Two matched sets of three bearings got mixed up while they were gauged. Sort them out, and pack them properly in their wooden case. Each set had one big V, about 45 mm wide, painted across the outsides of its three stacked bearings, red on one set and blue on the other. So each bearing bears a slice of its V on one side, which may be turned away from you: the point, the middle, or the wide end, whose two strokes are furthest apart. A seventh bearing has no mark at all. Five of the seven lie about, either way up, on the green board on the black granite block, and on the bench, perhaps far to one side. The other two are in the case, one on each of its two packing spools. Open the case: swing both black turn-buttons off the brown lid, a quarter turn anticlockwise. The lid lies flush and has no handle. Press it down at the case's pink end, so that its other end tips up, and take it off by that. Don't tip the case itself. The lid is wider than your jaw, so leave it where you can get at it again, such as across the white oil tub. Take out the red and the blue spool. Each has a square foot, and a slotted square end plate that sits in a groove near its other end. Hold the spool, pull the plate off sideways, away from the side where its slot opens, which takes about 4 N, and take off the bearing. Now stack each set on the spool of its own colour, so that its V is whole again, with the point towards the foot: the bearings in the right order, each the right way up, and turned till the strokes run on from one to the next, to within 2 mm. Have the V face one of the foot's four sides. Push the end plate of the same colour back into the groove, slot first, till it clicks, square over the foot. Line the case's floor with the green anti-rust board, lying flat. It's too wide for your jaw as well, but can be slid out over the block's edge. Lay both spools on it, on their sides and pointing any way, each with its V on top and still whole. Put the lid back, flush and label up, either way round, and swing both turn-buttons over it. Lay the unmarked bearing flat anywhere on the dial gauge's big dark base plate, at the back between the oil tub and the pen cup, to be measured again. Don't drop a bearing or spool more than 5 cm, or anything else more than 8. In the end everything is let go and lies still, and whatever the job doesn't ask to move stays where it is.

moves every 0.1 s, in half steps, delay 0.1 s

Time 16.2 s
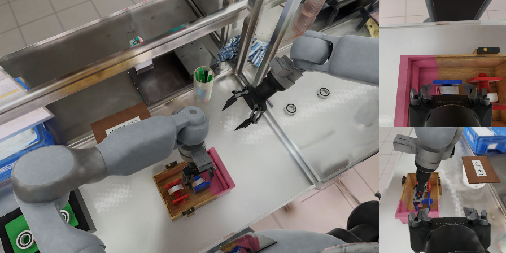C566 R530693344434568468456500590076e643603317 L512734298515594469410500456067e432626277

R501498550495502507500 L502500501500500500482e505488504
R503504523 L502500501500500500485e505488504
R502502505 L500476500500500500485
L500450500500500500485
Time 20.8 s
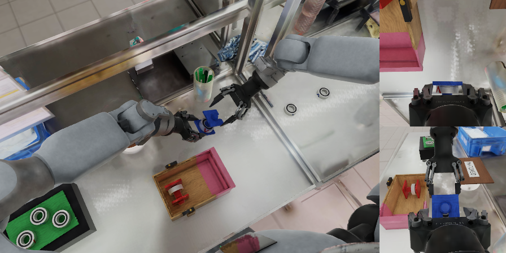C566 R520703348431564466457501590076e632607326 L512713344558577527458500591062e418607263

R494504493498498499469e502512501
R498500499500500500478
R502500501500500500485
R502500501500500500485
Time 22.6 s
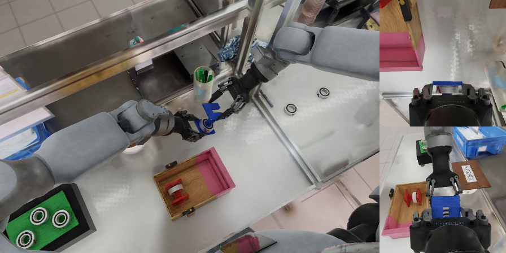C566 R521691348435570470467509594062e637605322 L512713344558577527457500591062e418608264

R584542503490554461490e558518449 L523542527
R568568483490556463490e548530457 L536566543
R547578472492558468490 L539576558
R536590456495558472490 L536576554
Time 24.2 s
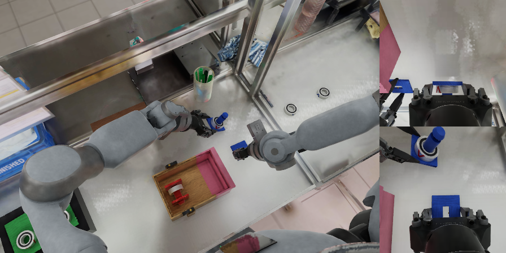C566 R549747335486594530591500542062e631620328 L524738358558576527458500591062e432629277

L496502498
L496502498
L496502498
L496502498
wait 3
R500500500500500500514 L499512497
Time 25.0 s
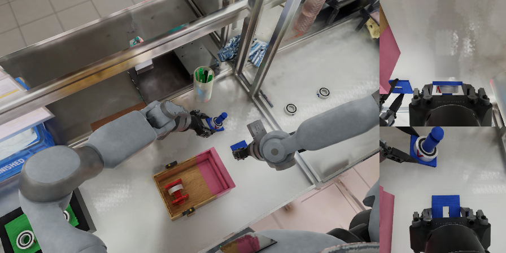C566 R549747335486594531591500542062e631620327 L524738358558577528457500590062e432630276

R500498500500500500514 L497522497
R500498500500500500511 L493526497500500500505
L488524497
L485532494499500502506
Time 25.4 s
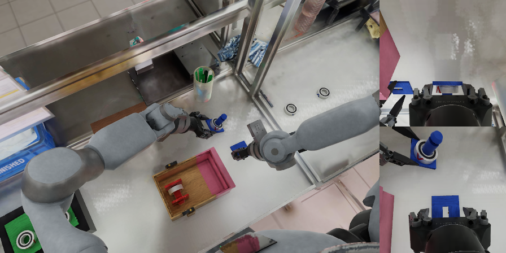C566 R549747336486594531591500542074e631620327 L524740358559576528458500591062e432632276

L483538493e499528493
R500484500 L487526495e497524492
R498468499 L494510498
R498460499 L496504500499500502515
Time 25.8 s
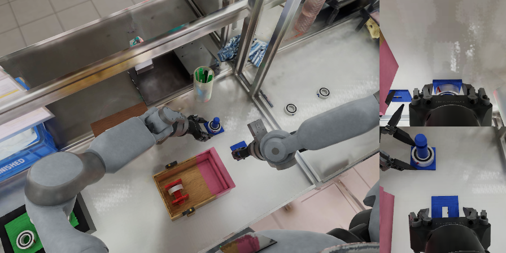C566 R550745336486594531591500542074e632619327 L522745357559576527458500591062e432635275

R496462500 L496504500499500502515
R496478500 L496502500500500500511
R496492500e509504495
Re506506496 L482476492
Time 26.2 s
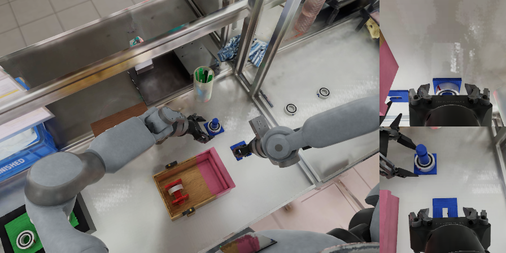C566 R549739336486594531591500542074e634617325 L522745357559576527458500591076e431634274

L466450483
L450428470490484504500
L450424455478470506500e440452451
L463432439471462507500e446464449
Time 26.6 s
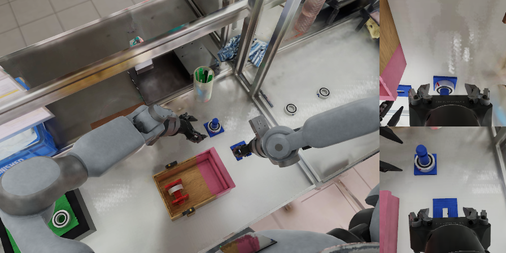C566 R549739336486594531591500542074e635617325 L512735353554580528449504586076e423628269

L469444430468454508500
L474452422472450510500
L474456422474448511500e474466469
L479462415476450511500e484454482
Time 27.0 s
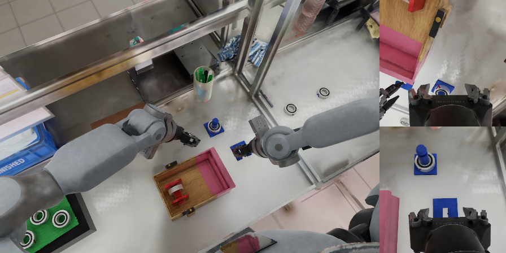C566 R549739336486594531591500542074e635617325 L503725339538589526420517558076e414623259

L472468417479448515500
L473476410481446514495
L476474412484446513495
L477480410488444512500
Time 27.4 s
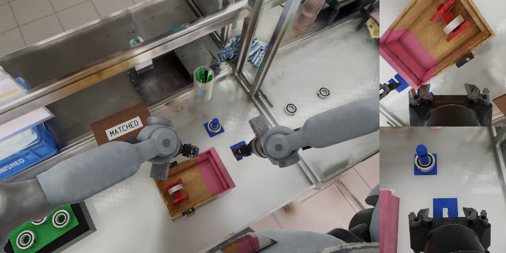C566 R549739336486594531591500542074e635617325 L497719322519595524403515517073e412616256

L477484410492442514500
L479494406492444514500
L480500413495446513500
L486510429498458510500
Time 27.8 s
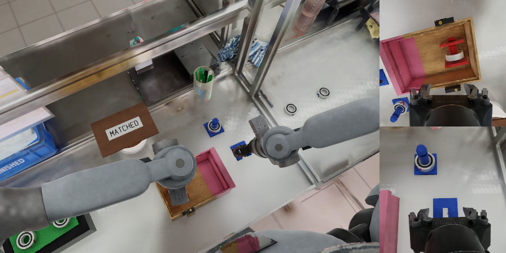C566 R549739336486594531591500542074e635617325 L490716305498597522404505472071e412614257

L491514444499470508500
L493512469498484506500e515484517
L498506488e509478510
L496500500
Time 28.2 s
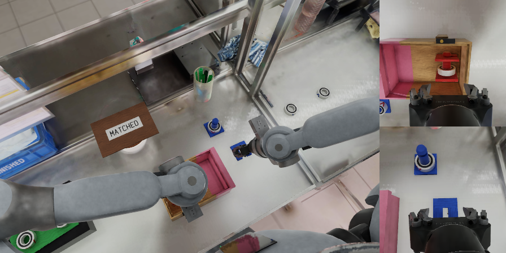C566 R549739336486594531591500542074e635617325 L489718296490597520411500454071e415615260

L496502498
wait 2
R483472504496502516500 L498526506500502500500
R466446509489502530500 L497550512
R451418523484506543500 L494562508
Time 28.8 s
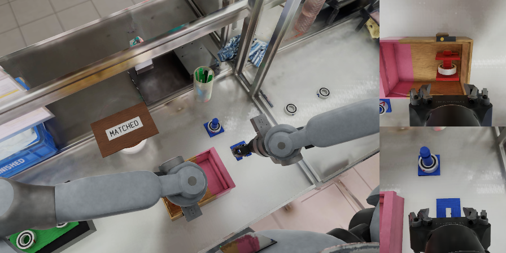C566 R547736335479594528590508543074e639617321 L489721297490597521411501455071e415614261

R441402527481506551500 L492558510497502501500e515510517
R440394535482506553500 L492550508e513504516
R441394538481508551500e550514438 L490542509
R443400537480506548500e531516457 L496526505500500500474
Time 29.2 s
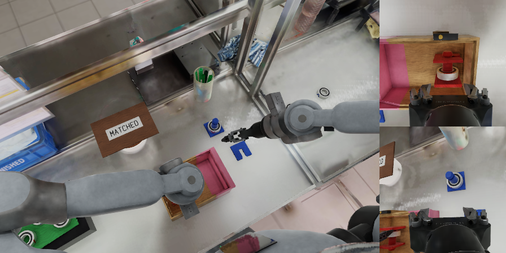C566 R533717338447583514581546537074e653615307 L488731299491597520410500456071e417617264

R445404533480504548500 L498512499500500500474
R461428527482504538500 L500502500500500500482
R473446523487504527500 L500502500500500500485
R487474514495502513500 L500478500500500500485e502476501
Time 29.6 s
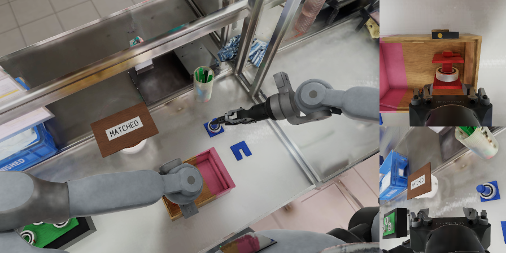C566 R522699342424564505563573527074e657617302 L487733300491597520410500456062e418618264

R498494510 L500454500500500500485e499462497
R500500504 L500410504
R500500504 L502382501
L505376513503494497490
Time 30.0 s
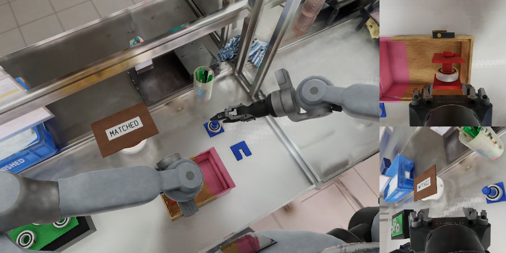C566 R521697343421562504561575526074e657617302 L487721299490598519410500455062e416611262

L505390515503488493490
L508442532503472482490
L512488544505458474490e484504480
L510512548499452471490e488518486
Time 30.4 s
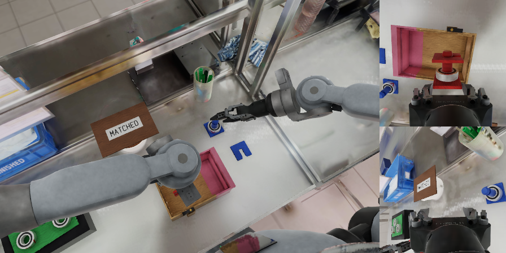C566 R521697343421562504561575525074e657617302 L489704303497598520419509443062e413604256

L506510552498452473490
L510510554496450472490
L511510552496450472490
L510508554495450472490
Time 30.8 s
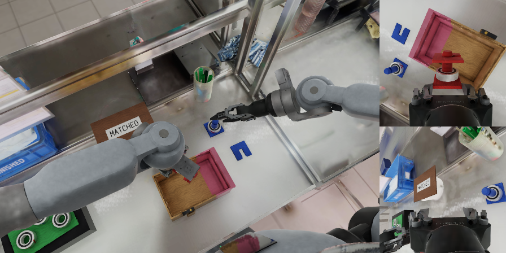C566 R521697343421562504561575525074e656617302 L492707313510598519447521418062e410610253

L511508552493450471490
L510510554490452472490
L509510551488452471490
L507510555487452473490
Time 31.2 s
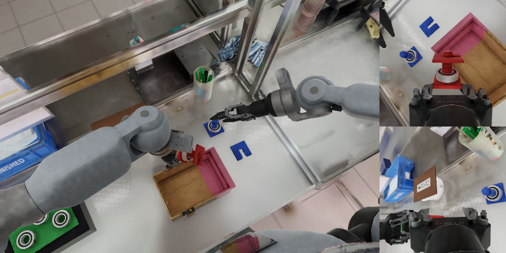C566 R521697343421562505561575525074e656617302 L495709322524595518484522404062e409620252

L508510553486452472490
L512510555484452471490
L511510552481454473490
L502508546485462479490
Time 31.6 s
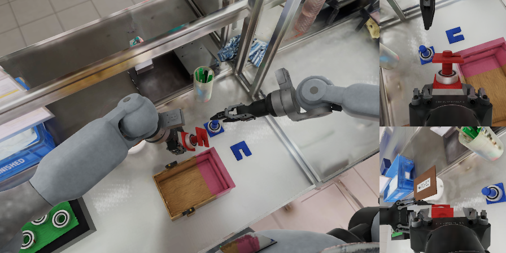C566 R521697343421562505561575525074e656617302 L499710332538591517521510403062e410627253

L496508540489470485490
L498506521492484492490e506484511
L496502509e505484509
L498498506
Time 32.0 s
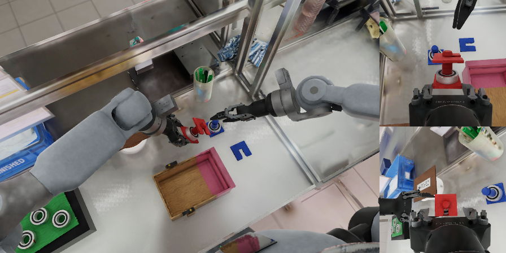C566 R521697343421562505561575525074e656617303 L499712338543588518539500408062e412624256

hold
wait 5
R483516499
R465530500499502502500
R454546496 Le504470506
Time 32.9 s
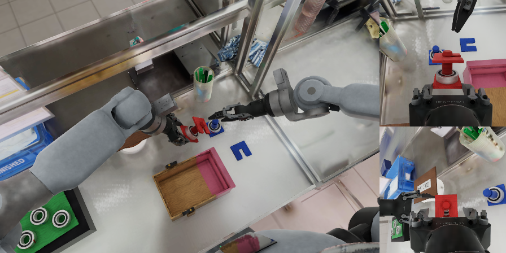C566 R519698344421561506560576525074e654617305 L499712338543588518539500408062e412623256

R450550496 Le505460509
R458540497
R471530497
R489516500500500500471 Le506468507
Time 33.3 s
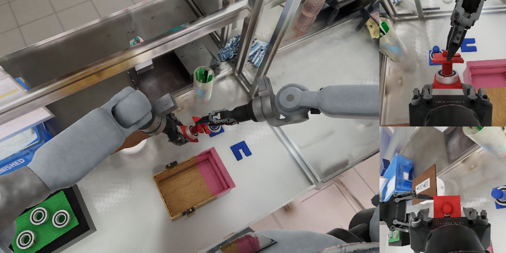C566 R510706344421561505560576525074e647618315 L499712338543588518539500408062e413618257

R497508497500500500471 Le509458510
R500504500500500500480
R501502498500500500484
R501500498500500500484
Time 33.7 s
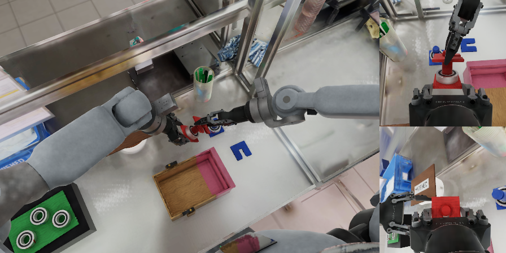C566 R509707344421561506560576525062e645619316 L499712338543588518539500408062e414613259

R501500498500500500484
R497500507
R493500517
R487500531 Le508470508
R483498545 L503500497e511460509
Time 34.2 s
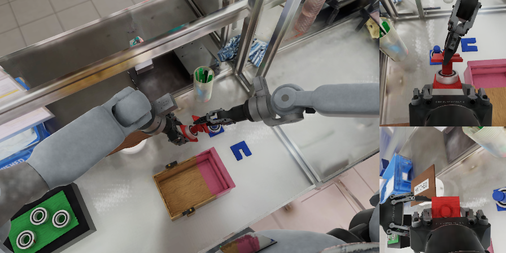C566 R508707346421561505560576525062e644619318 L498712339543588519539500408062e414612259

R483498556e480514517 L505500493
R483498551e480516517 L503500497
R517486542500502496490
R551470534501502492490 Le513466510
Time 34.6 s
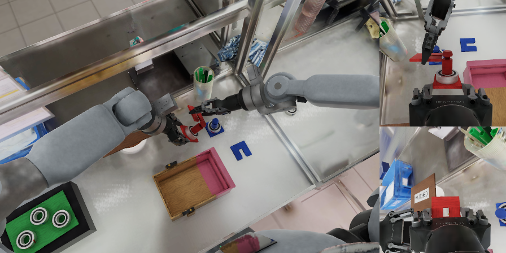C566 R505707355421561505560576525062e640620320 L499712338543588518539500408062e415607260

R586500528505510474490 Le515458511
R605540514508516456490 L495500502
R601566497508516451490 L493522506499486502490
R595574496508516451490e505512493 L494540515499472502490
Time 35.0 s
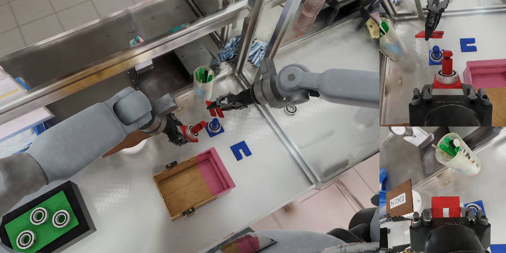C566 R524712361439578514579558521062e645618316 L498712339543588519541500409062e417604261

R591582495508516451490e493520506 L495556513498462499490e502522510
R587584495509516454490 L493560517500458500490e506524511
R587586493511516453490 L489566515499462502490
R592588493512516451490 L495568511499464497490
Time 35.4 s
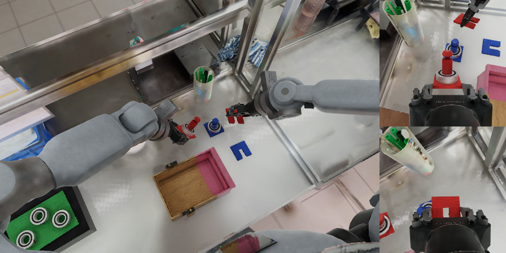C566 R544728362473592527596525512062e643620318 L496723344535589531565501424062e418609263

R569578490508512464490 L501558507501480498490
R549566492506508476490e473536519 L503548503e517506520
R529550497504504486490e484534508 L500524504e521480522
R506542496 L493508501
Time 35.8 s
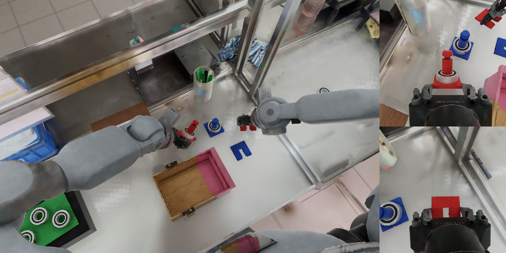C566 R557743362498594534600501504062e637624323 L497734344532588534573500432062e419616265

R500520500 L496498505
R502506501
hold
hold
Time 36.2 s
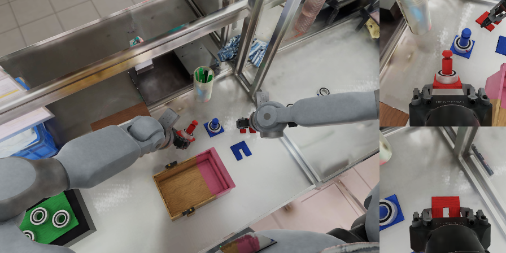C566 R558746361498594534600500504062e635627324 L496735345532588534573500432062e420614266

R500500500500500500514 L498510499
R500500500500500500513 L495518496
R501500498500500500511 L489524489
R501500498 L487520486e503490503
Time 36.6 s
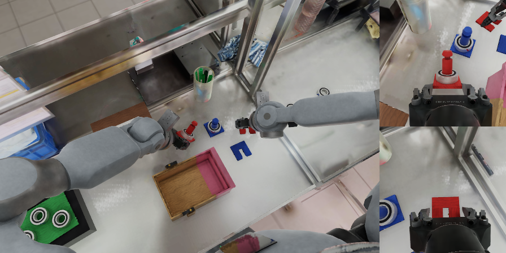C566 R558746361498594534600500504072e635627324 L496736345532588535573500432062e420614267

L485524483500498500505e503488503
R502500501 L481530479
R498470499498494499500 L480536476
R492438499498486499500 L484532480
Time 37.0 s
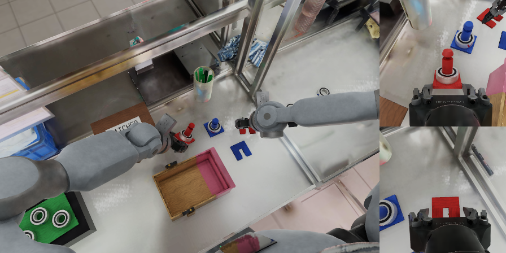C566 R558746361498594534600500505074e636626324 L494739343532587536574500433062e420614267

R471444503497462503500 L487532484497500501506
R457470499492440503500 L488534486
R461484499494434504494e516496487 L492522492
R464484504498434506494e514498488 L495510496
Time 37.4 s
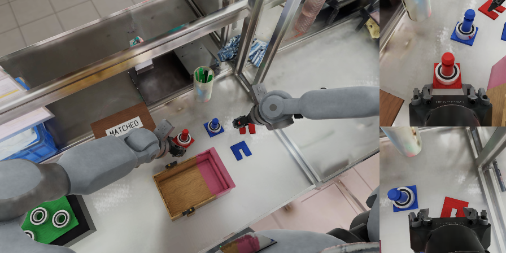C566 R551737360486595527592502538074e639622322 L492744341532588535574500433062e420616267

R465486500500436506493 L497504497499500502515
R462486502503436508500 L497504497499500502515e506490507
R464486502506438511500 L498504495499500502511e508490508
R465486500508438512500
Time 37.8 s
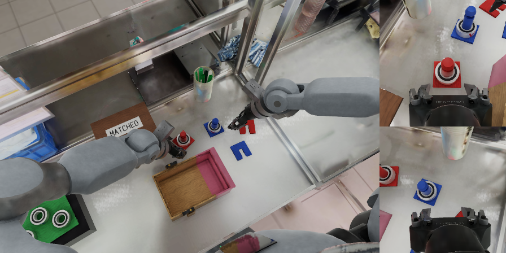C566 R541734359469593517562507578067e640621321 L492745341532588535574500433075e420615267

R467486501512438514500e486472512 L492466488
R462486503513438514500e480472516 L487428479500502500500
R472490504513452510500 L488416486510526506500
R481492505511466509500 L499426487519550512500
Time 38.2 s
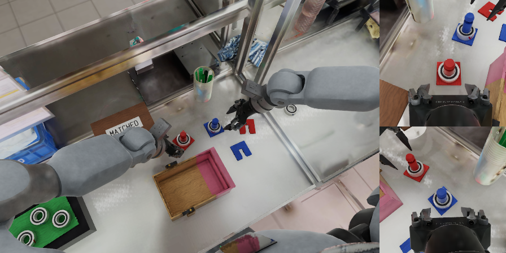C566 R533731358454588507520503598066e638617322 L489736339531588536571503430076e418608264

R491498501505482504500 L499444487523558518500
R498500504 L498456490525560519500
L502460490525560519500e495468481
L499460493526560520500e492472477
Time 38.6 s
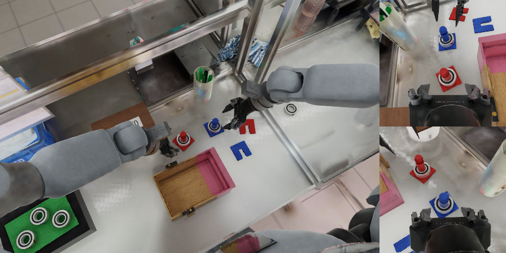C566 R531731359450587504509500600066e637616323 L489724338536586537534525409076e418596261

L502456494529558519495
Re494484504 L502456496528558521495
Re491484505 L500460494527558522495
L500460496529558523500e497472477
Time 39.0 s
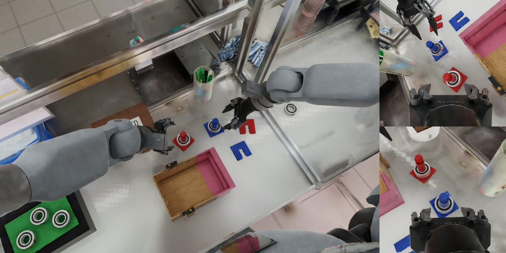C566 R531731359451587504509501600066e636615324 L489715338540583539488547413072e418589257

L500460496530558521500e490478472
L502458496531556519500
L499476502533556520500
L498498499532556522500
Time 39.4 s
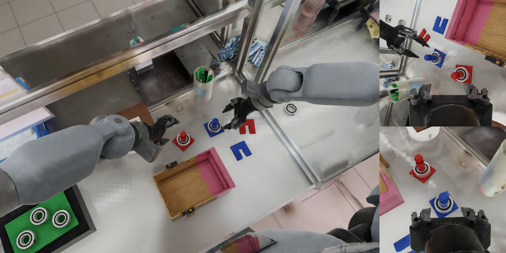C566 R531731359451587504509500600066e636614324 L489706339544580540445559441070e418583253

L495526496533554525495
Re494488504 L497538501534552523495e492530510
Re494486504 L497550497534552523500e488540512
L497546501535552521500
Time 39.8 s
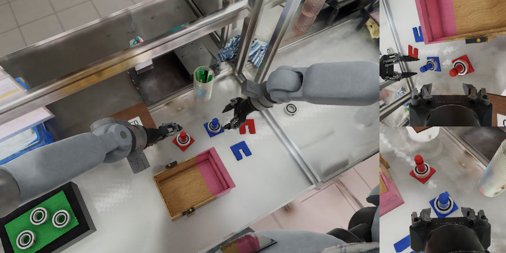C566 R531731359450587504509500600066e635614324 L489711339547578542419556486066e419585255

L497546501534552523500
L496548500536552524500
L498548499537550524500e505530524
L496548498537550524500e507532525
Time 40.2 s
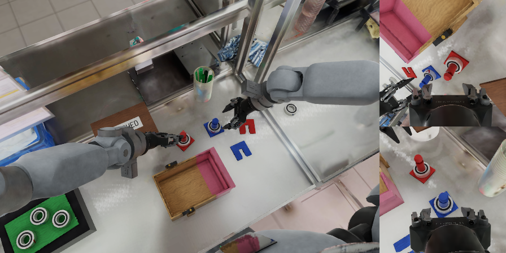C566 R531731359451587504509500600066e635613325 L489720339551574544414538534066e420590260

L499548497537550524500
L496546500537548524500
Re494488504 L496540498529538519500
Re494488504 L494532500522528516500
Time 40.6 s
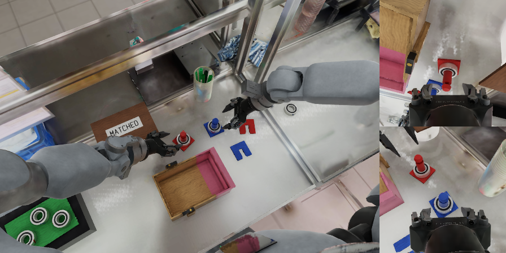C566 R531731359450587504509500600066e635613325 L489729339554571545429509570066e423595266

L495516502511514509500
L497506501
Le493506495
Le493506495
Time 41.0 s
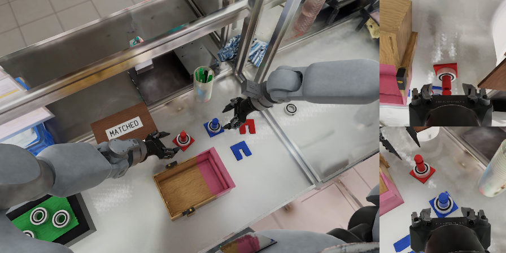C566 R531731359451587504509500600066e634612325 L489732339554571545436500577066e425597268

hold
hold
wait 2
R492518499 L510516508
R482536497 L520534515
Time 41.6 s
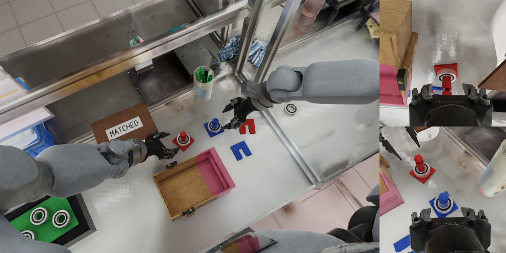C566 R530731359450587504509500600066e633612326 L489732340554571545436500577066e425599268

R477550493 L528544521
R474552494 L529544525
R478544495 L525536523
R482536497 L520526519e501538507
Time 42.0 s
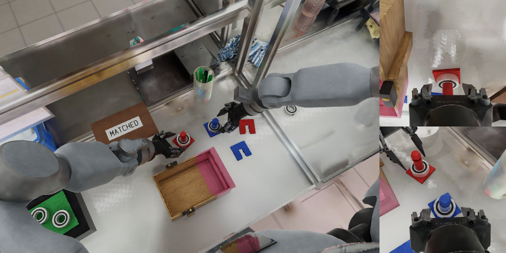C566 R526740358450587504509500600066e627616329 L494741343554571545436501577066e428606273

R491520501500500500474e494520504 L510512513503500499475e493526497
R496508498500500500474e503514499 L501504507503498499475
R501502498499500502482 L499500502500498500483
R503502499500500500489 L500500500500500500490
